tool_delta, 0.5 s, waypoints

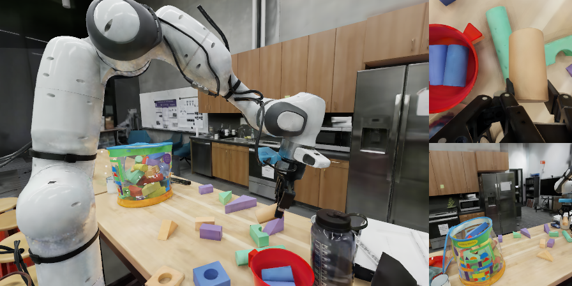R 179 299 582, -25 97 4, 15 0 99, 37. Camera 452, 0 15 99, 100 3 0

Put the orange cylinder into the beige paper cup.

R414495426502435547463
